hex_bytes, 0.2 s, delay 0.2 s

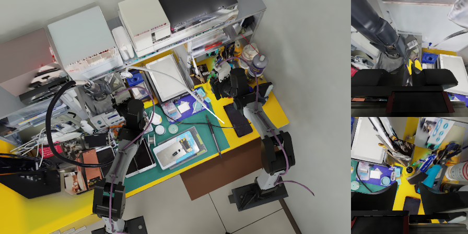R 177 1355 527, -46 63 62, 80 0 59, 64. L -243 1272 442, -55 28 79, 82 2 57, 20. Camera 1463, -1 96 27, 100 1 0

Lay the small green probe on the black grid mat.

80080080080080080040E7EC80584C8217FA7F7C8E
